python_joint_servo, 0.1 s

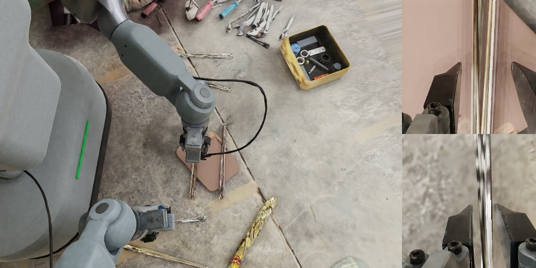R joints -22 41 -77 106 102 -7 51, 246 -174 70, 20 3 -98, 17 -99 1, 16. L joints 51 -71 14 -80 44 32 64, 331 47 31, -1 -21 -98, -100 -1 1, 34. Camera 366 -182 979, -2 31 -95, 100 7 0
right.servo_j([-0.385, 0.717, -1.348, 1.853, 1.787, -0.118, 0.896])
right.gripper.move(0.016)
left.servo_j([0.895, -1.235, 0.252, -1.392, 0.766, 0.566, 1.124])
left.gripper.move(0.034)

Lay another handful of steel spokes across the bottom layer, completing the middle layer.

right.servo_j([-0.374, 0.765, -1.321, 1.842, 1.825, -0.120, 0.932])
right.gripper.move(0.000)
left.servo_j([0.947, -1.221, 0.174, -1.482, 0.809, 0.592, 1.172])
left.gripper.move(0.050)
